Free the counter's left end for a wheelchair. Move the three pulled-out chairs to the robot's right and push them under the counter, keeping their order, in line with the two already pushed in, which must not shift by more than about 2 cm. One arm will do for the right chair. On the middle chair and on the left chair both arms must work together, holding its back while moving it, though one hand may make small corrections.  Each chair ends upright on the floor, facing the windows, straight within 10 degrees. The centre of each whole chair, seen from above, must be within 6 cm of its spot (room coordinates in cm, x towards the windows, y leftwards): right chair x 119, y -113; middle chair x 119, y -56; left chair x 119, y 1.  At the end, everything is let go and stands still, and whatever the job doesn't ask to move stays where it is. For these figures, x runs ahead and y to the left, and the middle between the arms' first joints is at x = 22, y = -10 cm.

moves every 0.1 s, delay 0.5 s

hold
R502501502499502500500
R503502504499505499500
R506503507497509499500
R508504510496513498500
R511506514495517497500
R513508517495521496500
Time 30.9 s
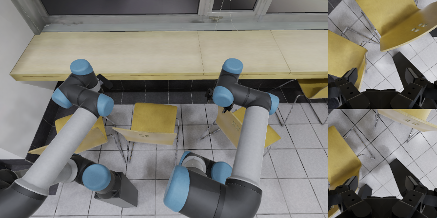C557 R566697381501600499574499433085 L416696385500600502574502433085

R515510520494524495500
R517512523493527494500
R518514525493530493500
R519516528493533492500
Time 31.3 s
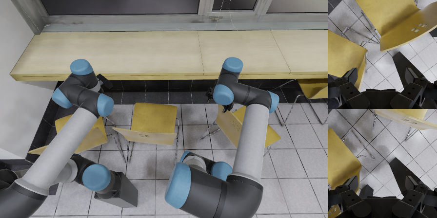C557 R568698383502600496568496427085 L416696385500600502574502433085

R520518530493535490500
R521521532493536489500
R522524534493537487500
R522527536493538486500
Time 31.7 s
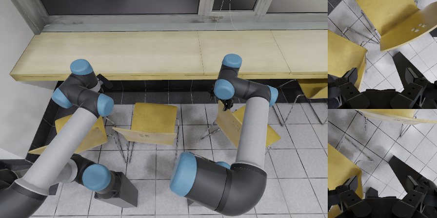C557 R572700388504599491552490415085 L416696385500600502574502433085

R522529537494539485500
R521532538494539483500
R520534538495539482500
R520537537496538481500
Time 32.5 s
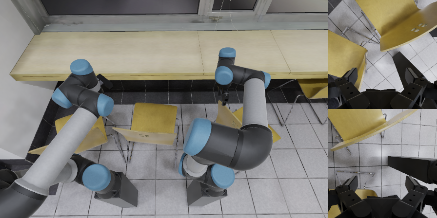C557 R583711404513595473489475404085 L416696385500600502574502433085

R514542532500532479500
R513542530500530479500
R511541527501528480500
R510539525501525480500
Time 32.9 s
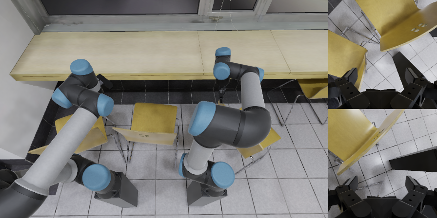C557 R588720412519592465456476413085 L416696385500600502574502433085

R508537522501522482500
R507534520501520483500
R506530517501517485500
R505526514501514487500
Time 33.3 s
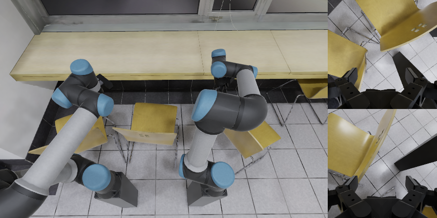C557 R592730420525587458432485429085 L416696385500600502574502433085

R503521511501511490500
R502515507501508493500
R501510504501505496500
R500506502500502498500
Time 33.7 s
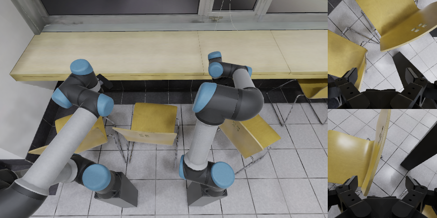C557 R594738425529584454418497442085 L416696385500600502574502433085

R500504501
R499502501
R499502500
hold
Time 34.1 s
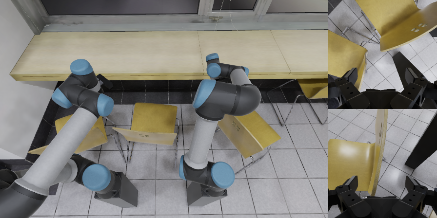C557 R595743428532582452413504450085 L416696385500600502574502433085

hold
hold
hold
hold
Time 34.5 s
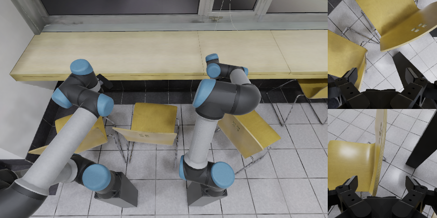C557 R595743428532581451413505451085 L416696385500600502574502433085

R503504497501501499500
R506509494501502499500
R509513491501503498500
R511516490502504498500
R512517489502505498500
R512517489502505498500
R512516489502504498500
R510513491501503498500
R510512491501503498500
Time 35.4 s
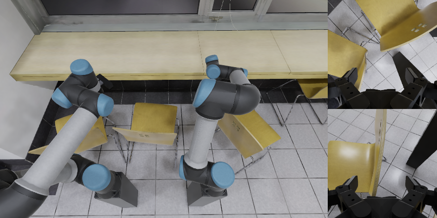C557 R596746427532581451413506452085 L416696385500600502574502433085

R509512492501503498500
R509511492501503498500
R509511493501503499500
R508510493501503499500
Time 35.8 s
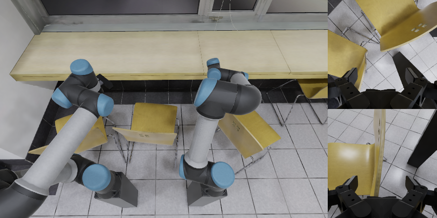C557 R598750424532581451411508455085 L416696385500600502574502433085

R508510493
R507509494
R507508494501502499500
R506508495
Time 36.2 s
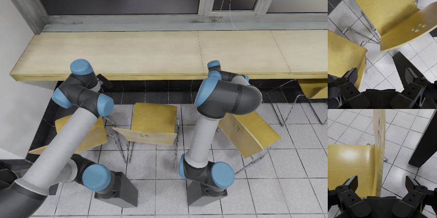C557 R600753422532581451410510457085 L416696385500600502574502433085

R506507495
R505506496501502499500
R505506496
R504505496
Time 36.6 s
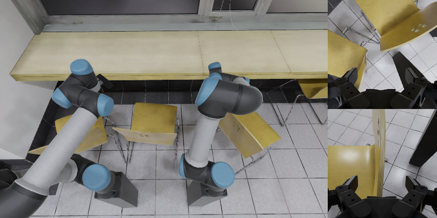C557 R601755421532581451410510458085 L416696385500600502574502433085

R504505497
R504504497
R504504497
R504504497500502499500
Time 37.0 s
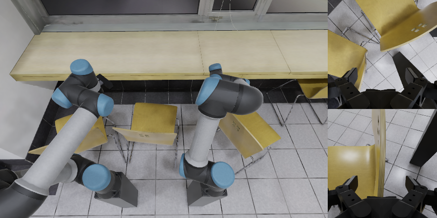C557 R602756420532581451410511459085 L416696385500600502574502433085

R504504497
R504504497
R504503497
R504503497
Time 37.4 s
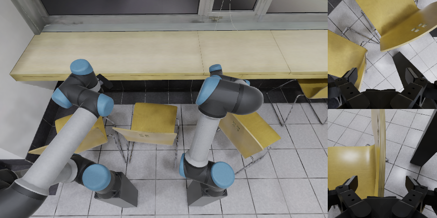C557 R603757419532581452409512460085 L416696385500600502574502433085

R504503497
R503504497
R503503497
R503503498501501500460
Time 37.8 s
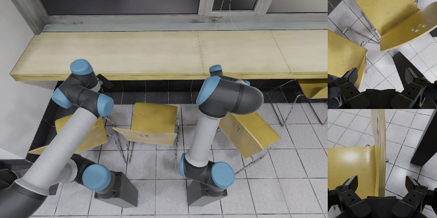C557 R603758419532581451409512461085 L416696385500600502574502433085

R502502498501501500460
R502501499501501500460
R502501499
R502500499500501500460
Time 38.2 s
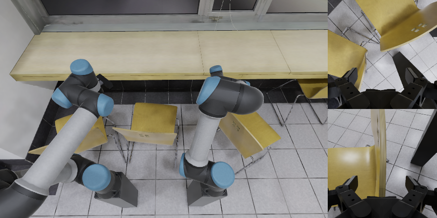C557 R604759418532581451409513461085 L416696385500600502574502433085

R501500499500501500460
R501499500500500500460
R500499500500500500460
R500499500500500500461
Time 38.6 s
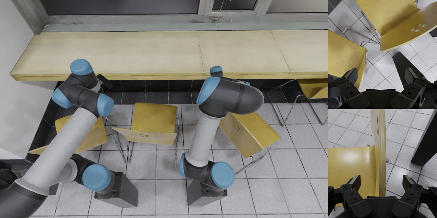C557 R604759418532581451409513461061 L416696385500600502574502433085

R500499500500500500474
R500499500500500500487
R500499500500500500488
R500499500500500500488
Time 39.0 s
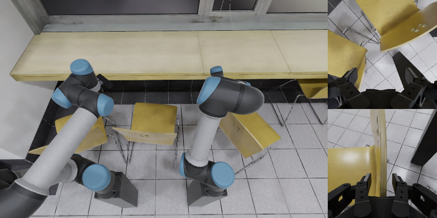C557 R604760418532581451409513462026 L416696385500600502574502433085

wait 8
R498499500
R497499499500499500490
R495499497500498500490
R493499496500497500490
R490499495500496500490
R489499494500496500490
R487499493500495500490
R486499493501495500490
R485499492501494499490
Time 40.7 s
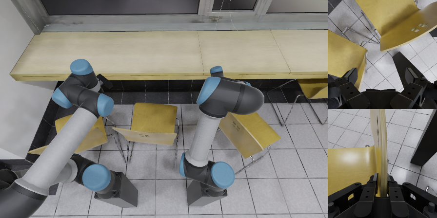C557 R604759417532581451409512461012 L416696385500600502574502433085

R484499491501494499490
R483499490501493499490
R482499489500493500490
R481499488500493500490
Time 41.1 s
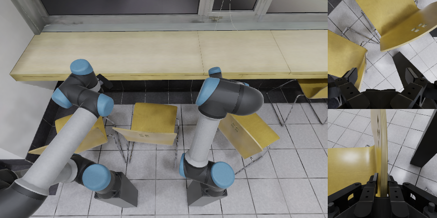C557 R601759415533581452410512459012 L416696385500600502574502433085

R481499487500493500490
R481499486501492500490
R480499486501492500490
R480499486501492500490
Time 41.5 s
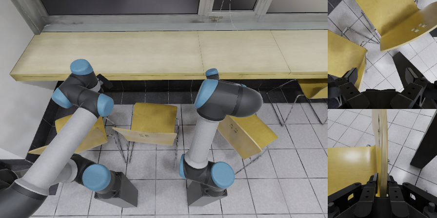C557 R597759413536581454412513454012 L416696385500600502574502433085

R480500486501492500490
R484500489501494499490
R484500488501494499490
R484500488500493499490
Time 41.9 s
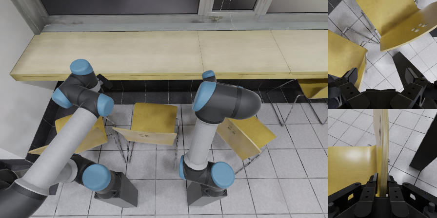C557 R593759410538581455414512450013 L416696385500600502574502433085

R483500486500493500490
R483500485500492500490
R482500484500492500490
R482500484500492500490
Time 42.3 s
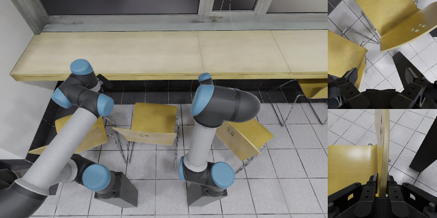C557 R588759406540581458417513445013 L416696385500600502574502433085

R485500487500493500490
R485500487501493500490
R485500487501493500490
R485500485501493500490
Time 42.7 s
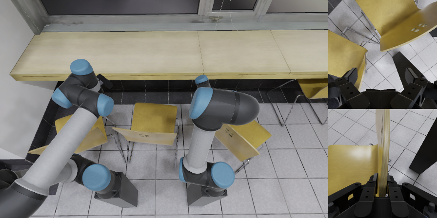C557 R585759403543581460420512441013 L416696385500600502574502433085

R484500484501493499490
R484500483500492499490
R483500483500492499490
R486500486500493500490
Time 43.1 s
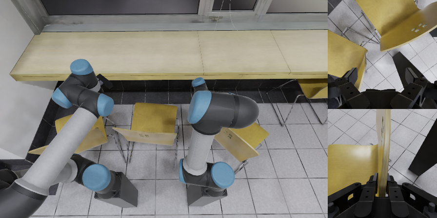C557 R581759400544581462424512436013 L416696385500600502574502433085

R487500486500494500490
R488500485500494500490
R487500484501493500490
R487500482501493500490
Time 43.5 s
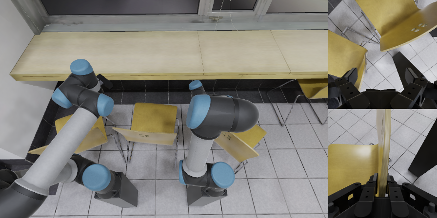C557 R577759396547581465427513432013 L416696385500600502574502433085

R486500481501492499490
R486500481500492499490
R489500485500494499490
R490500484500494500490
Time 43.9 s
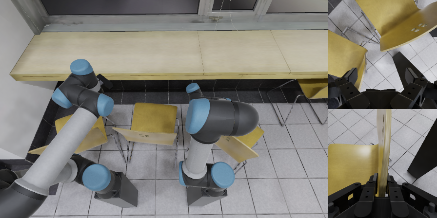C557 R574759392548581467431512429013 L416696385500600502574502433085

R492500484500494500490
R493500483501494500490
R494500482501494500490
R497500483501495499490
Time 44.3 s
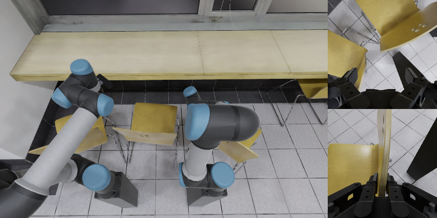C557 R570759387550581470435512425013 L416696385500600502574502433085

R499500484500495499490
R501500485500496499490
R503500487500496499490
R506499488500496500490
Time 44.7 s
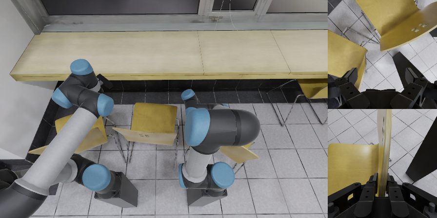C557 R568759383551581472438512422013 L416696385500600502574502433085

R508498489500496500490
R510496490501497500490
R512495492501497499490
R513494493501497499490
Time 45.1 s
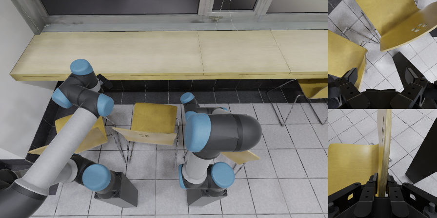C557 R568759379552581474441512420013 L416696385500600502574502433085

R514494494501497499490
R514494496
R514495496
R515496497500498499490
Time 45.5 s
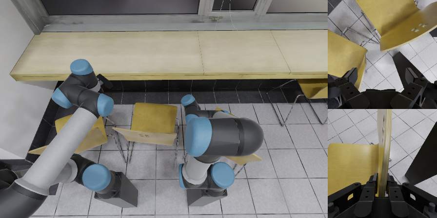C557 R569758376552582475443512419013 L416696385500600502574502433085

R515498498500497499490
R515498498
R515499499
R512499500
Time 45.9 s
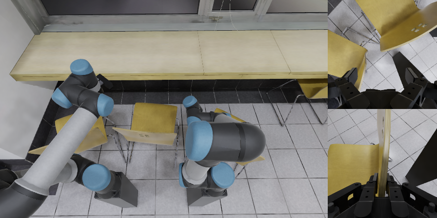C557 R572757375553582477445512418013 L416696385500600502574502433085

R512500500501498499490
R511500500
R511500500
R510500500
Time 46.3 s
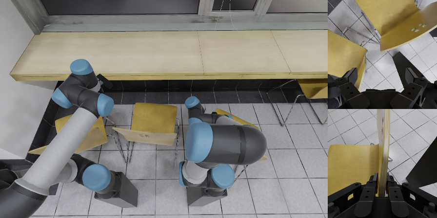C557 R575757374553581477446512417013 L416696385500600502574502433085

R510499501501498499490
R510499501
R509499501
R508499501
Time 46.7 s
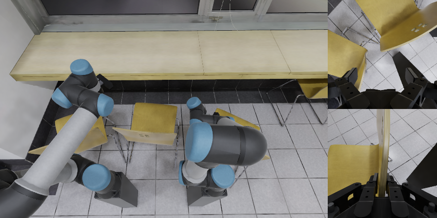C557 R577757373554581478447512416013 L416696385500600502574502433085

R508500501
R507500501
R507500501500499500490
R507499501
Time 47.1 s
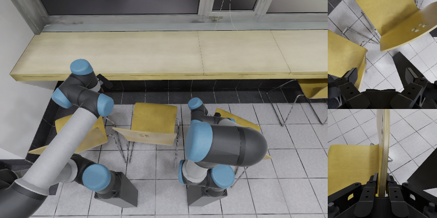C557 R579757373554581479448512415013 L416696385500600502574502433085

R506499501
R505499501
R505500502
R505500502
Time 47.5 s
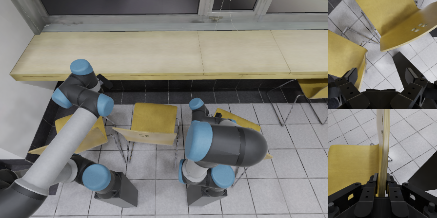C557 R581757373554581479449512415013 L416696385500600502574502433085

R505500502
R505500501501499499490
R505500501
R506500501
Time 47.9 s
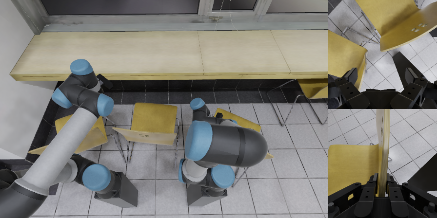C557 R582756372554582479449512415013 L416696385500600502574502433085

R505500501
R505500501
R504500502
R503499502
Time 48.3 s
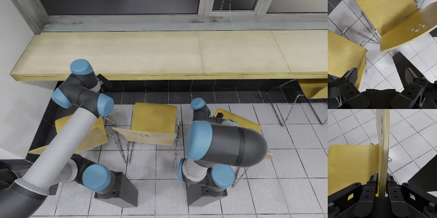C557 R583757372554582479449512415012 L416696385500600502574502433085

R502499502
R502499502
R502499501
R501500501
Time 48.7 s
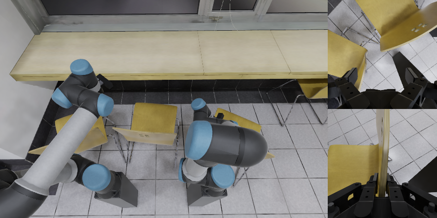C557 R583757372554582480450512414012 L416696385500600502574502433085

hold
hold
hold
hold
hold
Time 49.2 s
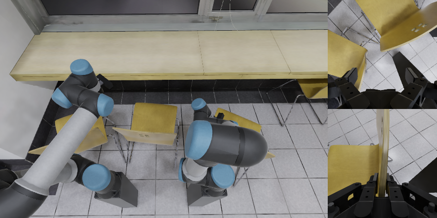C557 R584756373555581480450513414012 L416696385500600502574502433085

R501500499
R502500499
R504500499500499500490
R505500499
R507500500500498500490
R508500500
R510500500
R511500500500498501490
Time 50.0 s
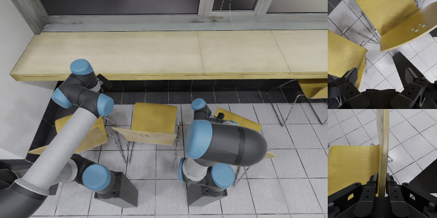C557 R584756373555581480450513414012 L416696385500600502574502433085

R512500500
R512500500500498501490
R512500500500498500490
R512500500500498500490
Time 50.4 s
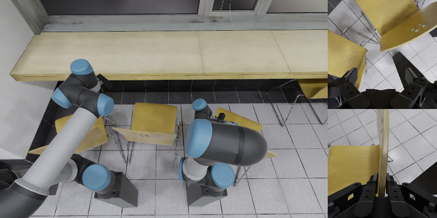C557 R586756373555581481451513414012 L416696385500600502574502433085

R513500500
R513500500500498500490
R513500500500498501490
R513501500500497501490
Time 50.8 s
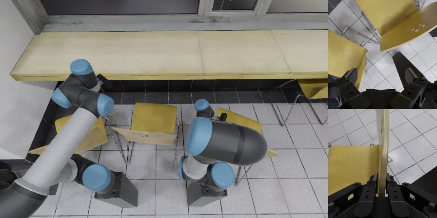C557 R589756373555581482452513413012 L416696385500600502574502433085

R513501500
R513501501
R513501501500498500490
R513501501
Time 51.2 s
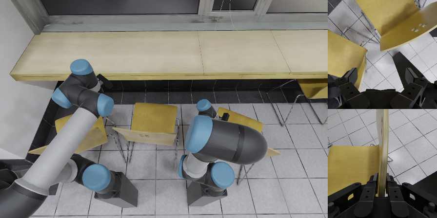C557 R593756372556581483454513412012 L416696385500600502574502433085

R513501501500498500490
R513501501
R513500501500497501490
R513500502
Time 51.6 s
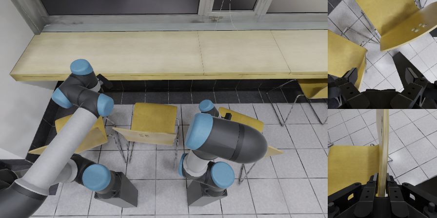C557 R596756372556581484456513411012 L416696385500600502574502433085

R512501502
R512501502500498501490
R512501502
R512501502500498500490
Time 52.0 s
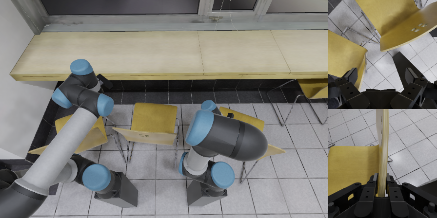C557 R599756373557581485457513411012 L416696385500600502574502433085

R512501502
R513501503500497500490
R513501503
R513501503
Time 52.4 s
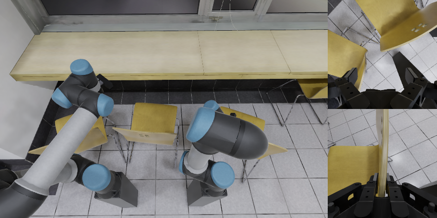C557 R603756373557581486459513410012 L416696385500600502574502433085

R512501503500498501490
R512501503
R512500503500498501490
R512500503
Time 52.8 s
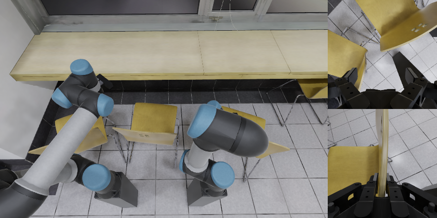C557 R606756373557581486460513409012 L416696385500600502574502433085

R512500504501497501490
R513500504
R513500504
R512501504501498501490
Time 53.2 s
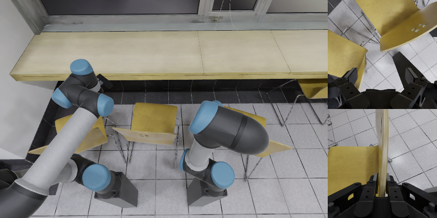C557 R609756373557581487461513409012 L416696385500600502574502433085

R509501503
R508501504
R508501504500498501490
R507500504
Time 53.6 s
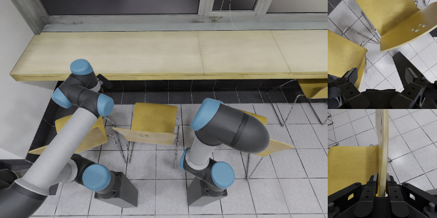C557 R612756374557581488463513408012 L416696385500600502574502433085

R508500504
R507500504
R507500504
R506500504501498500490
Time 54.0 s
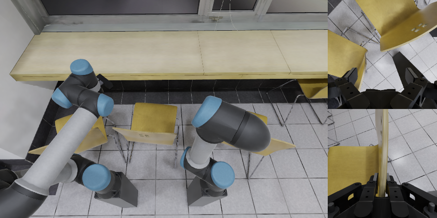C557 R615756374557581489464513408012 L416696385500600502574502433085

R506500504
R506500504
R505500504
R504500504
